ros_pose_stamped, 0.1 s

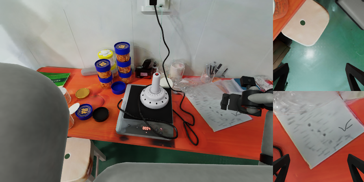R 450 -353 161, 56 -16 -81, -26 -97 1, 89. L 284 456 161, 0 0 -100, -77 -64 0, 89. Base. Camera 67 57 644, 70 3 -72, 3 -100 -2
right_pose: {position: {x: 0.4505, y: -0.3526, z: 0.1609}, orientation: {x: 0.945, y: -0.124, z: 0.301, w: 0.044}}
right_gripper: {position: 0.0892}
left_pose: {position: {x: 0.2840, y: 0.4557, z: 0.1613}, orientation: {x: -0.905, y: 0.425, z: 0.001, w: 0.002}}
left_gripper: {position: 0.0893}
base: {forward: 0.0000, left: 0.0000, turn_left: 0.000}

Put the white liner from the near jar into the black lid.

right_pose: {position: {x: 0.4504, y: -0.3527, z: 0.1609}, orientation: {x: 0.944, y: -0.124, z: 0.301, w: 0.044}}
left_pose: {position: {x: 0.2839, y: 0.4556, z: 0.1612}, orientation: {x: -0.905, y: 0.425, z: 0.000, w: 0.002}}
left_gripper: {position: 0.0892}
base: {forward: 0.0104, left: 0.0000, turn_left: 0.000}
